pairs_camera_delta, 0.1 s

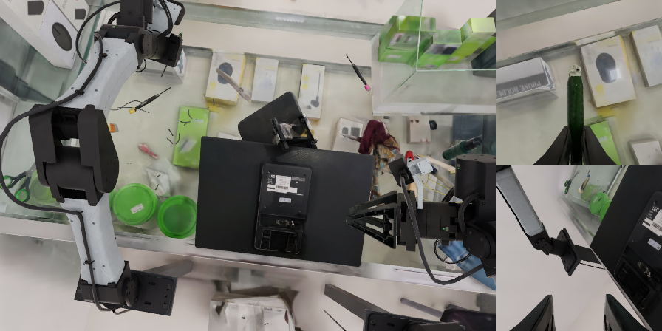R 179 83 601, -92 -1 39, 38 -25 89, 35. L -181 -284 874, 21 -27 94, 93 36 -11, 10. Camera 835, 0 -21 -98

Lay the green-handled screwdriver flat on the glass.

R: position x=+0 y=+0 z=+0 grip=-1 | L: position x=-8 y=+0 z=+24 rotation rx=-0.3 ry=-1.9 rz=-1.1 grip=-10
